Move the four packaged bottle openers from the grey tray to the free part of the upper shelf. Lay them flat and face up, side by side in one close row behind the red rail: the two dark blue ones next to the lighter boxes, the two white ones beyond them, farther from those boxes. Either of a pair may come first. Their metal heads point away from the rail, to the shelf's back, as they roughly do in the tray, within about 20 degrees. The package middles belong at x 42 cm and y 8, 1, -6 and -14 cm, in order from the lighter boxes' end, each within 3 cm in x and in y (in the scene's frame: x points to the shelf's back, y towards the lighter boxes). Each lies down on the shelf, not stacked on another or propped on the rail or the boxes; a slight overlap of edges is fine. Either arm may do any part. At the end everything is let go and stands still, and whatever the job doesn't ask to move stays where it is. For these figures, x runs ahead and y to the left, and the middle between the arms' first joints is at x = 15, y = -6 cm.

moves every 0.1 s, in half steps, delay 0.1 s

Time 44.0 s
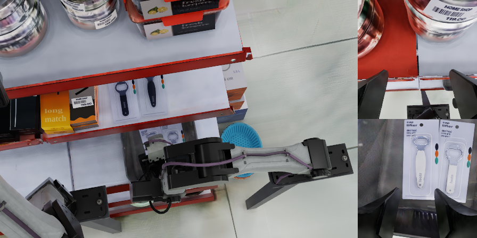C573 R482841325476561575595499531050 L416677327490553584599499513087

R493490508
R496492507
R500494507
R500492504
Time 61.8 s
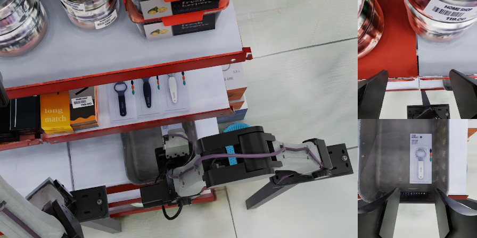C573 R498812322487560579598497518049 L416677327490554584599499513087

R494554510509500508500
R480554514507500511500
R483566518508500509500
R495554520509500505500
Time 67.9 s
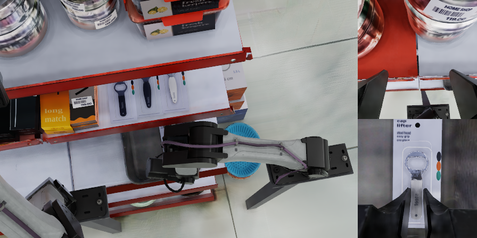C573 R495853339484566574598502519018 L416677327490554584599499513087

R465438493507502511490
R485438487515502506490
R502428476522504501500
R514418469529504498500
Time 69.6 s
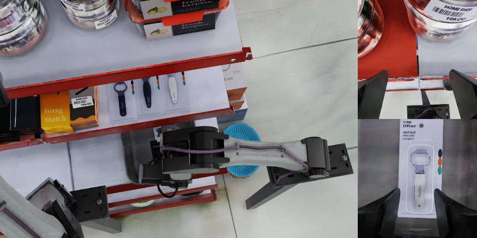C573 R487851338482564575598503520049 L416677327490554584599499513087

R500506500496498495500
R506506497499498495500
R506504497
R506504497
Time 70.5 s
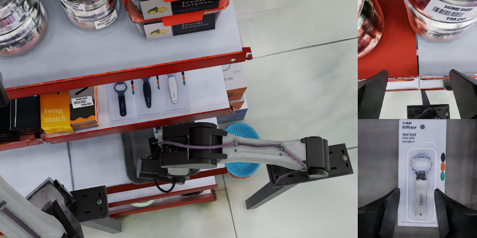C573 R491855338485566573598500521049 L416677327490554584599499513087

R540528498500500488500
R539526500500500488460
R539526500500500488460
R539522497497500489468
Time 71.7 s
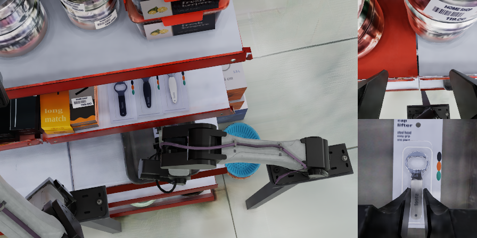C573 R490855338484566574598500521018 L416677327490554584599499513087

R441430503500502516490
R462432494506502513490
R482434487516502509490
R499426474523504504490
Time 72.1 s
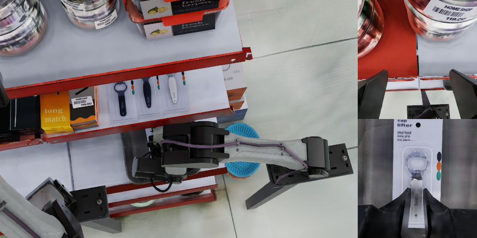C573 R484849337480565573597505522018 L416677327490554584599499513087

R507414467530504504490
R507400467530506504490
R509390473529508505490
R510386478524510502490
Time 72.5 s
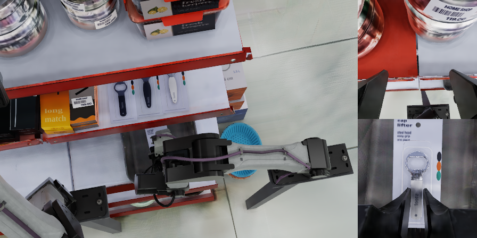C573 R486843330480559578597500525018 L416677327490554584599499513087

R515386481521510500490
R514410492516508500490
R514434504514508499490
R514454512512506500490
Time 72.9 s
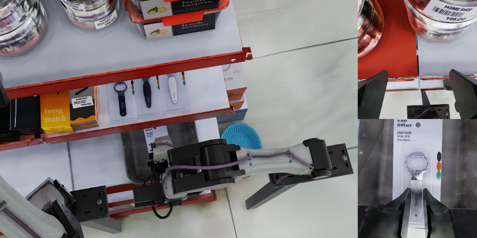C573 R487833325481555581597499523018 L416677327490554584599499513087

R511460513511506502490
R503460511510504503490
R500460512511504504490
R495464509509504505490
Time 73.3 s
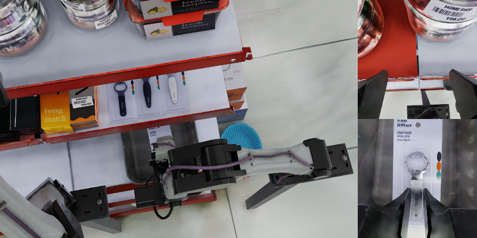C573 R489832326483554582598497522018 L416677327490554584599499513087

R493472505507502504490
R496486502
hold
hold
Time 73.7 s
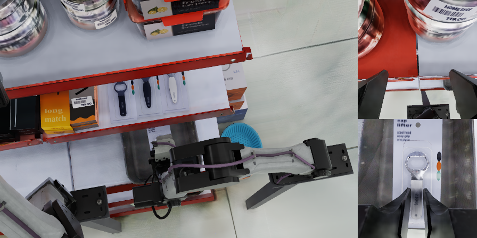C573 R488827327483551585598498520018 L416677327490554584599499513087

R501504498
R501504498
R501504498
R501504498
R501504498
R501504498
R501504498
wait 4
R504484481497500501490
R507464465496500502490
R519436444495500504490
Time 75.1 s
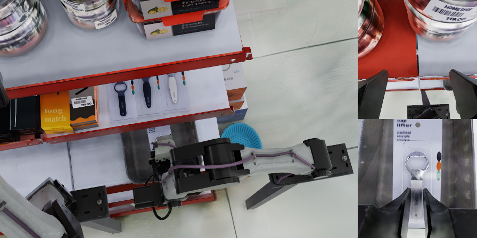C573 R489827325483551585598498521018 L416677327490554584599499513087

R526410432493502505490
R538392430492504502490
R551388435492506498490
R564384449495508493490
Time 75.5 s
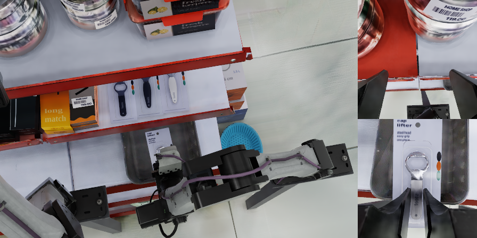C573 R490813314478551583597503524018 L416677327490554584599499513087

R571382460497508489490
R572376475497508489490
R572368484498508487490
R570362499500508488490
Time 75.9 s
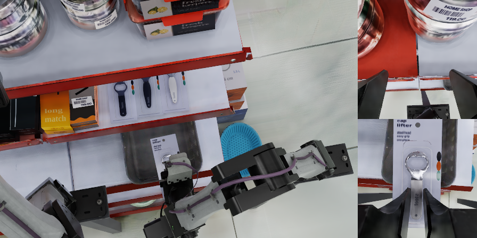C573 R496794306477553582597505524018 L416677327490554584599499513087

R568360509501508487490
R566366538501510487490
R562370561501510487490
R553402581501510487490
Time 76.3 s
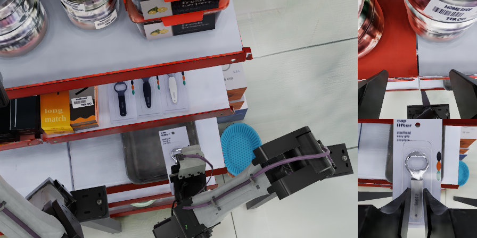C573 R502772306477553582597507523018 L416677327490554584599499513087

R548436597503508483490
R543464601505506480490
R530480573506502482490
R508482569502500492490
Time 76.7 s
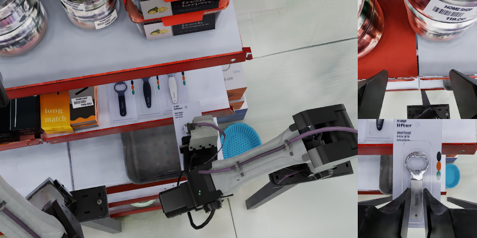C573 R510760321485554583599502516018 L416677327490554584599499513087

R496486574
R495486592502500501490
R489484575
R478486570502498504490
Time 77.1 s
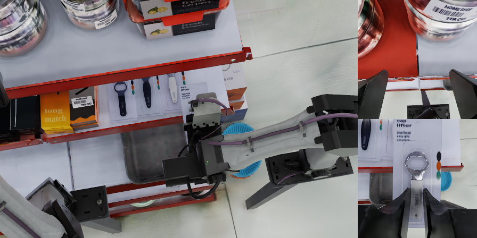C573 R512759332488555583599499515018 L416677327490554584599499513087

R472490576502498504490
R475494592
R478492575500498507490
R469494570499496509490
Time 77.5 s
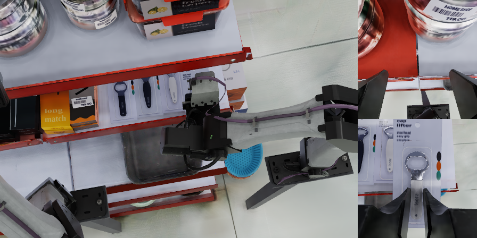C573 R513759346493553584599495512018 L416677327490554584599499513087

R461496572497494512490
R460502585496496511490
R462502570497496510490
R471524557491492508490
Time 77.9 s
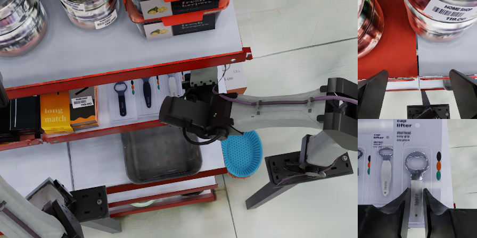C573 R512759356493553584599496511018 L416677327490554584599499513087

R483548550484490507490
R490556545483490506490
R488560521484490507490
R475552499487490511490
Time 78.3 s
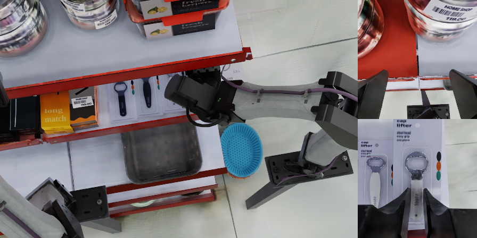C573 R515766363494559580599494512018 L416677327490554584599499513087

R473548491489492512490
R473540494490494513490
R474534497495496513490
R472530500495496513490
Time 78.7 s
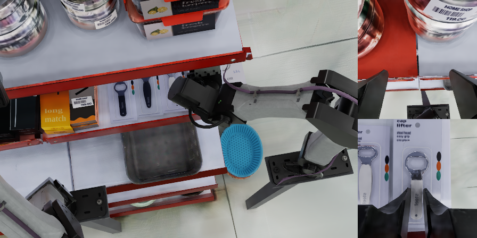C573 R516772362493562578599494514018 L416677327490554584599499513087

R471528502496498514490
R469524501496498514490
R471518502497498512490
R471518502496498511490
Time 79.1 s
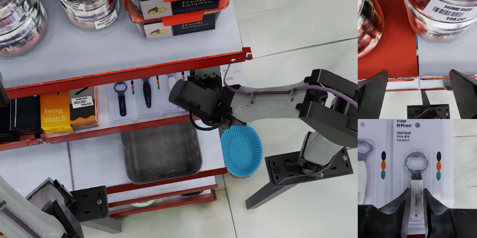C573 R516776361493563578599494514018 L416677327490554584599499513087

R475522499495498509490
R478526499494498506490
R478524499494498506514
R480522498494498506511
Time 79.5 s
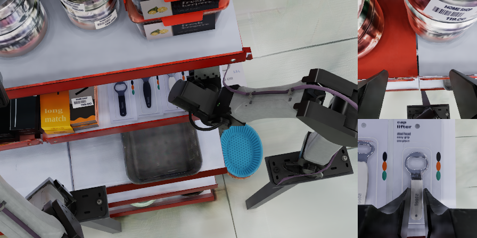C573 R516776361492562578599494514019 L416677327490554584599499513087

R480522498494498506509
R479522497493496508500
R479522497493496508500
R480522495493496508500
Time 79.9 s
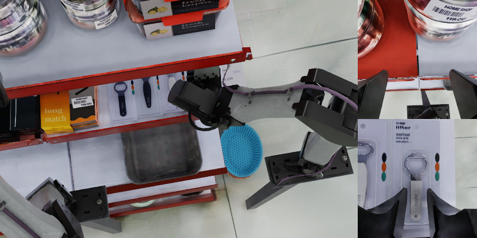C573 R516776362493562578599494514029 L416677327490554584599499513087

R482522494493496505500
R488522493491496504500
R488522493491496504500
R488520493491496504500
